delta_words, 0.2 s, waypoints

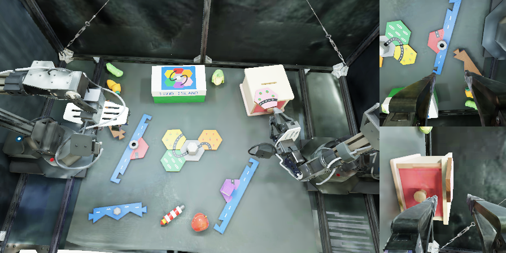R 298 765 391, -28 13 95, 0 -99 14, 40. L -214 640 284, 0 100 0, -100 0 8, 40. Camera 890, 1 91 41, 100 -1 0

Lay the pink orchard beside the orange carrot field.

R right 2 down 1 away 1 tipaway 1 tipright 1 open 1 L right 0 tipaway 0 open 1
